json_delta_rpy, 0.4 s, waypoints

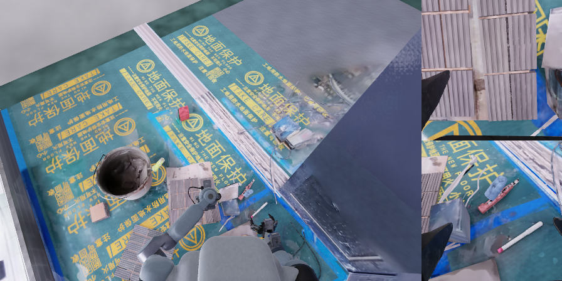R 288 -206 222, 78 14 -61, 16 -99 -2, 101. L 408 85 126, 22 5 -97, 10 -99 -3, 101. Camera 57 42 1520, 48 2 -88, 0 -100 -2

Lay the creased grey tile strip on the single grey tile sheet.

{"left": {"position": {"x": 29.6, "y": -17.7, "z": -68.5}, "rotation": {"roll": 3.1, "pitch": 12.9, "yaw": 5.2}}}
